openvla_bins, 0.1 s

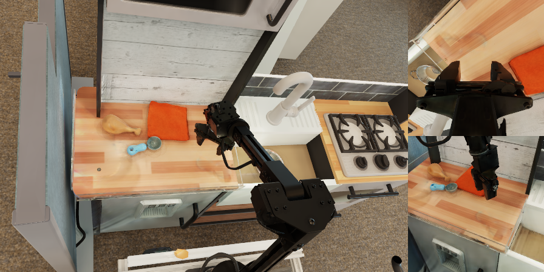R 18 19 777, -10 43 90, -88 -46 13, 41. Camera 876, 29 -45 -84

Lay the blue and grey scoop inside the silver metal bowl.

118 127 126 126 130 140 219
